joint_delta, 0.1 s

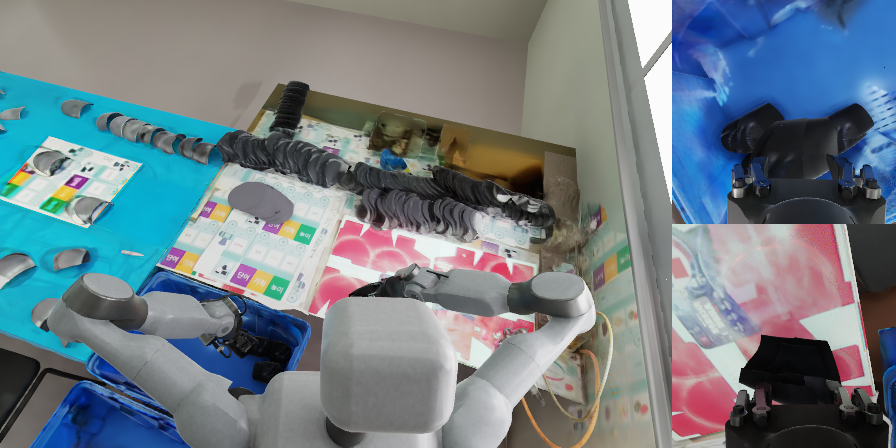R joints 42 41 -107 109 -87 23 -7, 462 -89 98, 30 41 -86, -81 59 0, 54. L joints -65 -37 148 -118 89 -26 6, 296 335 46, 3 -3 -100, 67 74 0, 65. Camera -88 24 1332, 56 0 -83, 2 -100 1

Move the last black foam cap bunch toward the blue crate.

R494562506444446494594459 L534548519513511548531460
